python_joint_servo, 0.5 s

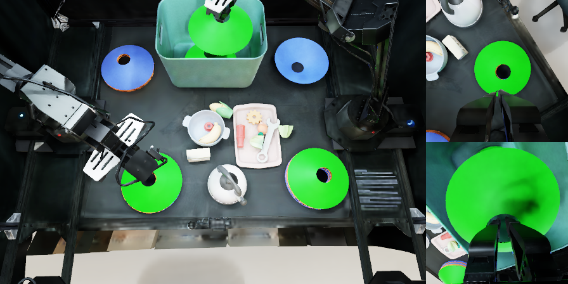R joints -28 29 -44 0 97 -1, 232 -16 233, 5 10 -99, 89 -45 0, 6. L joints -32 -14 17 -1 77 2, -169 202 214, -9 -14 -99, -82 57 -1, 0. Camera -318 18 814, 31 -1 -95, -1 -100 1
right.servo_j([-0.496, 0.502, -0.762, 0.004, 1.700, -0.010])
right.gripper.move(0.006)
left.servo_j([-0.551, -0.239, 0.290, -0.020, 1.343, 0.036])
left.gripper.move(0.000)

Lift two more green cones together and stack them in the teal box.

right.servo_j([-0.491, 0.542, -0.617, 0.004, 1.509, -0.013])
right.gripper.move(0.045)
left.servo_j([-0.609, -0.191, 0.442, -0.011, 1.153, -0.014])
